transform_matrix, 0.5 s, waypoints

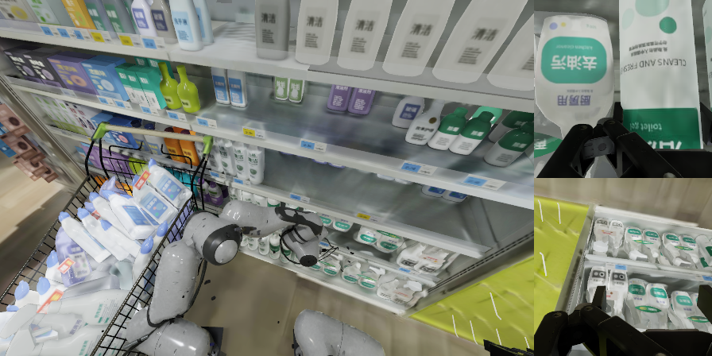R -16 -630 454, 40 -7 -91, 16 99 0, 89. L 564 -252 127, 89 -15 -44, 18 98 2, 69. Camera -88 -55 1134, 68 3 -73, 3 -100 -1
right matrix: -0.903 0.156 0.400 -0.016 0.141 0.988 -0.067 -0.630 -0.406 -0.004 -0.914 0.454; gripper: 0.089
left matrix: -0.428 0.177 0.886 0.564 0.099 0.984 -0.148 -0.252 -0.898 0.024 -0.439 0.127; gripper: 0.069

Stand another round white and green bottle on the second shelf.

right matrix: -0.902 0.148 0.405 -0.016 0.134 0.989 -0.064 -0.630 -0.410 -0.003 -0.912 0.454
left matrix: -0.444 0.186 0.877 0.558 0.103 0.982 -0.156 -0.251 -0.890 0.021 -0.455 0.123; gripper: 0.030
